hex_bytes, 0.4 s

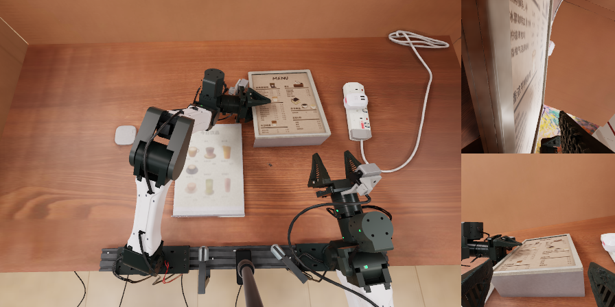R 239 585 176, -16 2 99, 96 23 15, 86. L 100 709 378, 99 17 0, 16 -94 31, 41. Camera 777, -1 95 30, 100 1 0

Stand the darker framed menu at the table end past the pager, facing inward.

8008008008008008000007CA86B82280881480BFFF
